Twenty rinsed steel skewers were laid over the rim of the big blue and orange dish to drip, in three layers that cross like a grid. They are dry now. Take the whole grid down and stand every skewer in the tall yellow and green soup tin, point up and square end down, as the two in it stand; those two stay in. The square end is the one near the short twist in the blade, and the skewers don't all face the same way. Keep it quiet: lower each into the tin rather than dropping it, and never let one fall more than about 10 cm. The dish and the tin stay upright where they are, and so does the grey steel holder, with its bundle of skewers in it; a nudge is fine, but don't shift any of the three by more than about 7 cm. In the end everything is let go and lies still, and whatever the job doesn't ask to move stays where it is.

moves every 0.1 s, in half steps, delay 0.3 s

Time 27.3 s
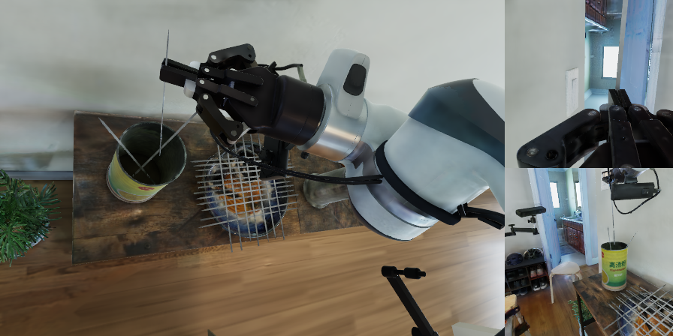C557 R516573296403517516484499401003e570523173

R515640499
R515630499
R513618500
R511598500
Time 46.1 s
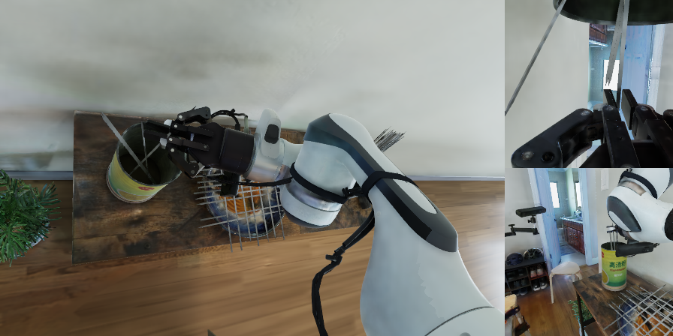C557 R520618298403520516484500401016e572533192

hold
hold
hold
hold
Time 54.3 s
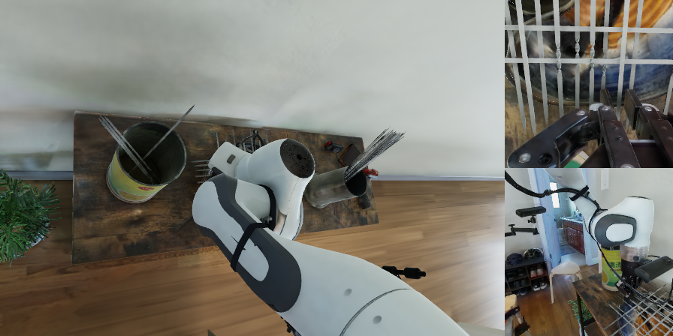C557 R572676284499600500522500402019e566535195

R501498497500498500481
R501498497500498500483
R501498497500500500493
hold
hold
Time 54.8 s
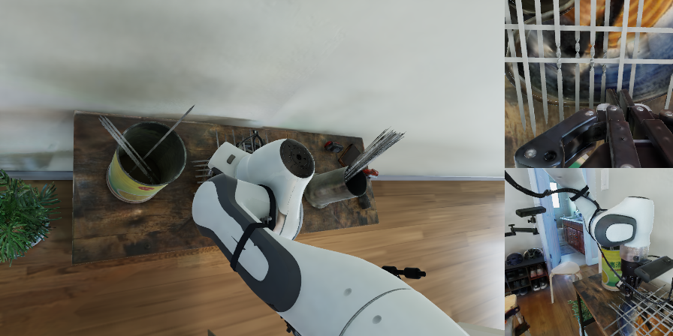C557 R572677284498600500522500403007e566535195

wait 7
R502490495
R505480490
R511450483
R517420475
R516378469501502510497
R515346465505504520497
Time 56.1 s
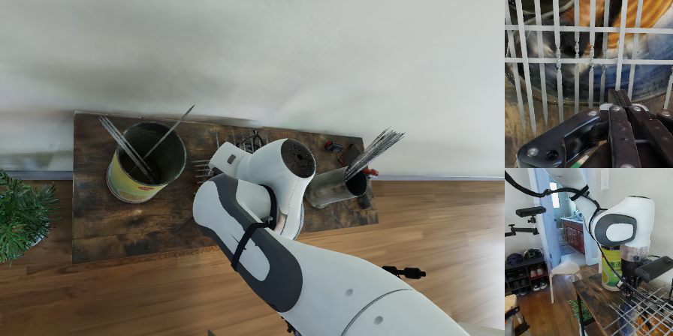C557 R572676284498600499522500403003e566535195

R506324468506508534497
R494312472509512543497
R479314482508514548497
R468318492507514549497
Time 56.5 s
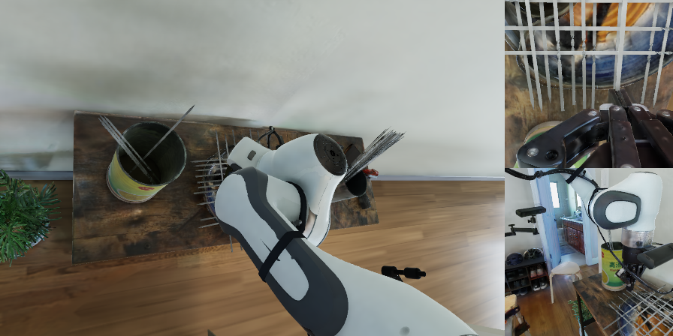C557 R574660282492600500520501402003e568529185

R458324506505512549497
R453328517505512549497
R450334526503512550497
R449338531501512551497
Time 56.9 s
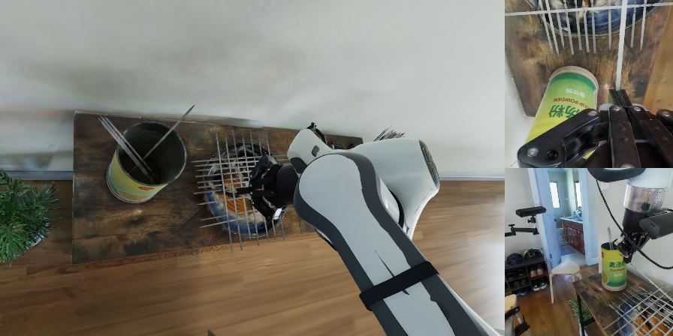C557 R571632280467594505511509401003e571522170

R445344536498512549497
R443346542498514549497
R437350544494514549497
R431354546492514549497
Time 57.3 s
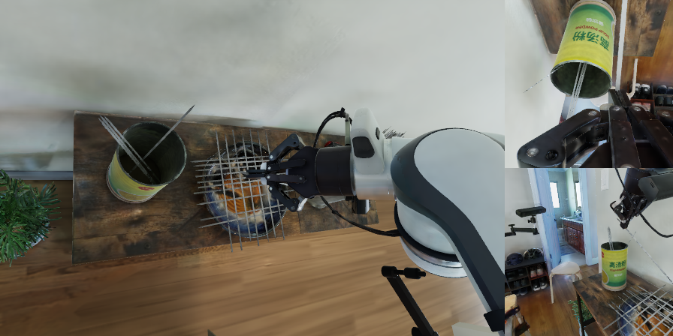C557 R561605282442581509502513401003e572521164

R426358548490514550497
R423364551488514549497
R414374552486512550497
R402382554484510550497
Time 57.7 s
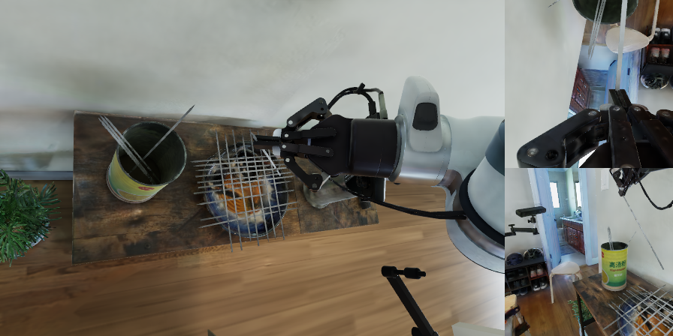C557 R549580287423562514494514401003e572521164

R386400549483506548497
R374416547484504544497
R380456532484504533497
R388490520486504522497
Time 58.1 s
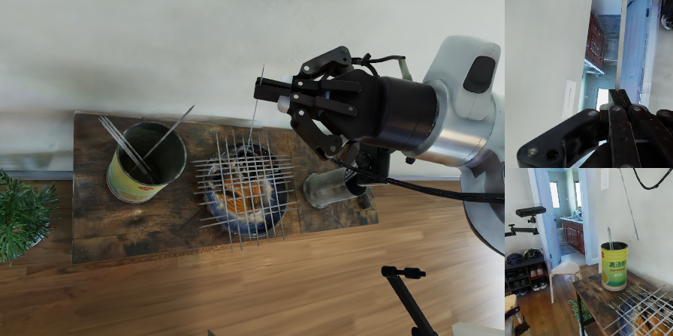C557 R536557292409538517486510402003e572521164

R421518515486506509497
R448534508489506504497
R477534508489506500497
R494530508489508500497
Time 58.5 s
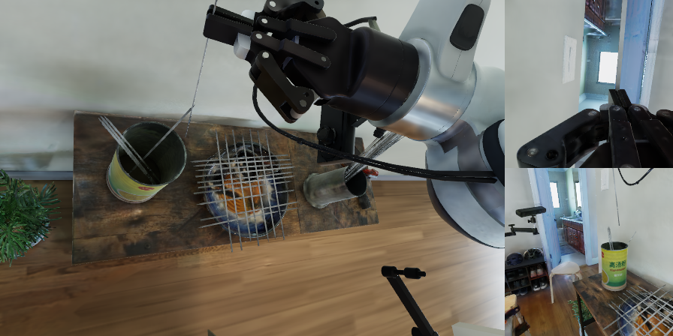C557 R517547294403521515486505401003e570521166

R501524510491508499497
R501522510491508499497
R501520508493506498497
R501520508493506498497
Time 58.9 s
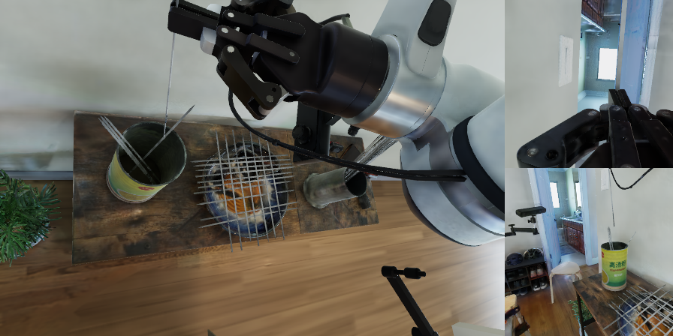C557 R512548294403520514486503401003e569521166

R500518506493504498497
R499512504493504498497
R499506503
hold
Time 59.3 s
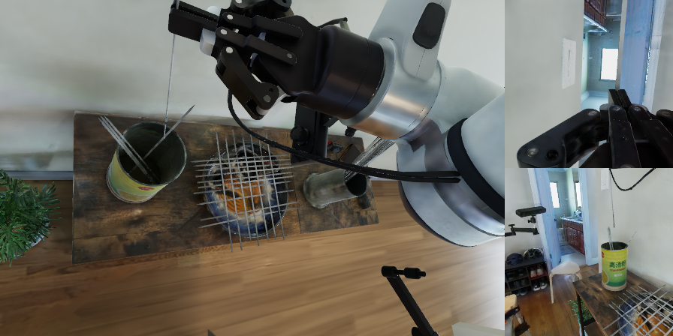C557 R512550295403520516484502401003e569521166

hold
hold
hold
hold
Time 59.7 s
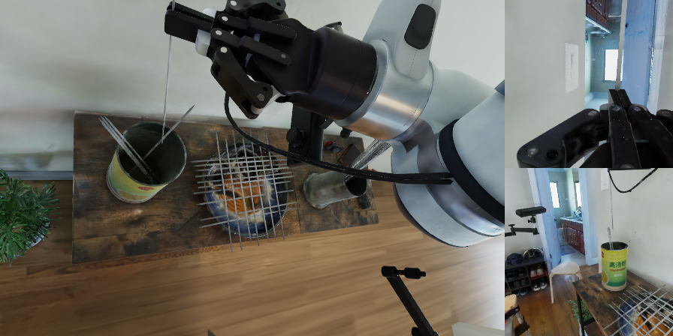C557 R512551296404521517483499402003e569521166

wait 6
R503512497
R503524497
R506554498
R509584497
R512616498
R515638501
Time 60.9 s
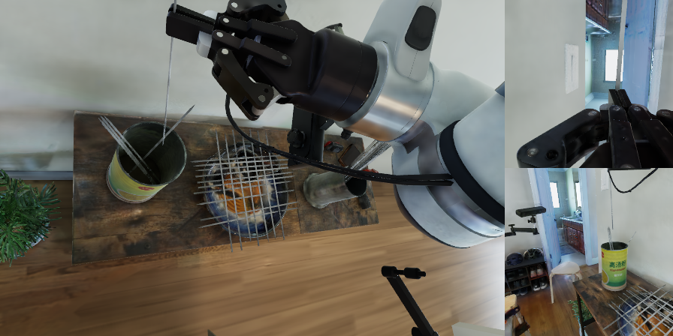C557 R512551295404521517482499402003e569521166

R514650504506498500497
R515652505507498502497
R515648507508500504497
R516644509508500504497
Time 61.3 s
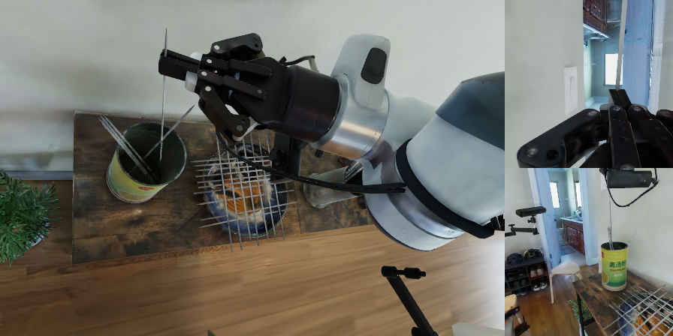C557 R514567294404523516483497402003e569522168

R517638511508502506497
R517634513508502506497
R515622514508502506497
R514612516506504506497
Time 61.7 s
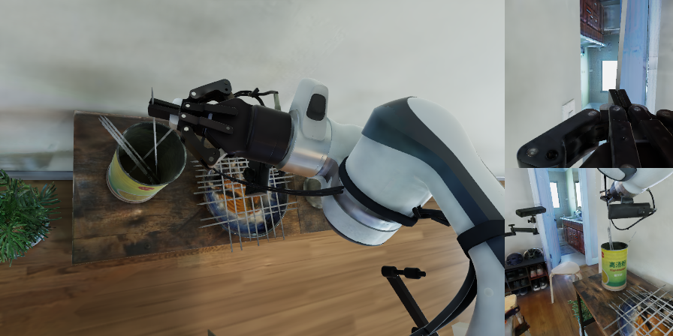C557 R516590292404524514484497401003e569524175

R512590517506504506497
R510574516508504506497
R510550516508504506497
R508534516509504507497
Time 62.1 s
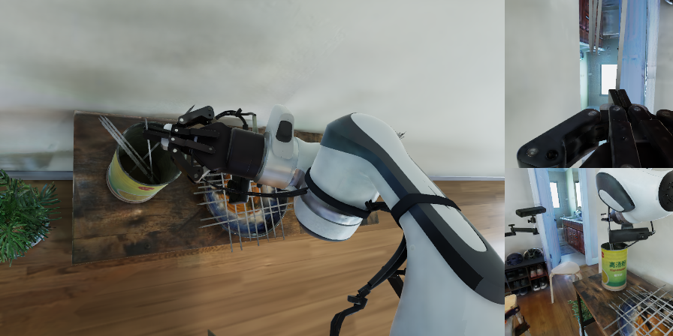C557 R518609292404524514485497401003e570528183

R505516515508504506497
R505506515508504506497
R503500516508504506497
R503498516508504506497
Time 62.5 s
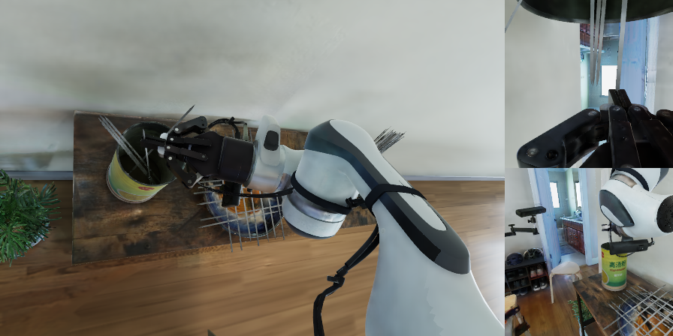C557 R519618292404524514484497401003e570530188

R503498516508504506497
R503498516508504506497
R504500511506502506497
R501502508
R499502504
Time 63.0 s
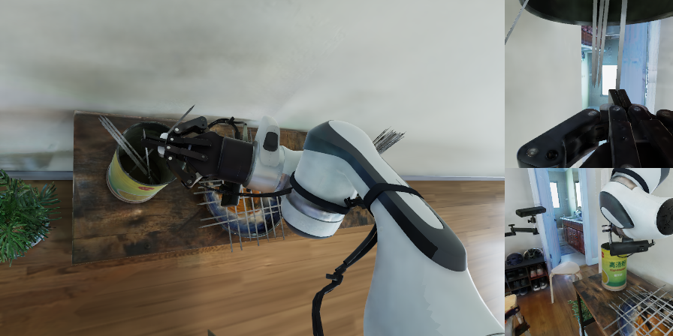C557 R519618293404523515484498401003e570531188

R496498501
R496496501
R498494501
R498494501
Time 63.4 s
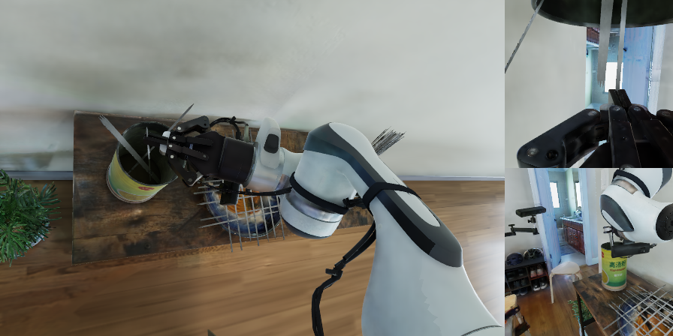C557 R520619294404522517482500402003e570531189

hold
hold
hold
hold
